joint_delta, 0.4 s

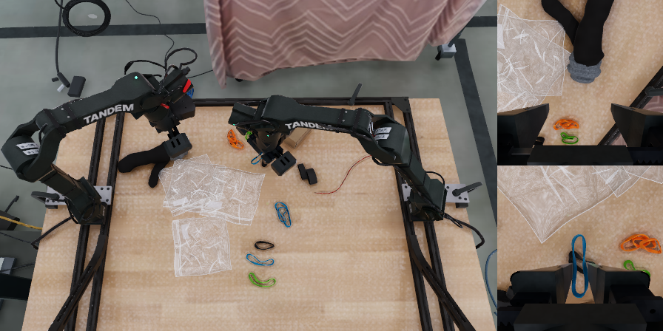R joints -19 131 113 -66 0 121, 157 -16 78, 3 9 -100, 77 64 8, 17. L joints 40 89 70 -62 0 13, 195 224 143, 11 -12 -99, 89 45 4, 79. Camera -276 23 1043, 38 0 -92, -1 -100 0

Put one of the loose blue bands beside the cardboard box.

R422573618466501556483 L500500500500500500501
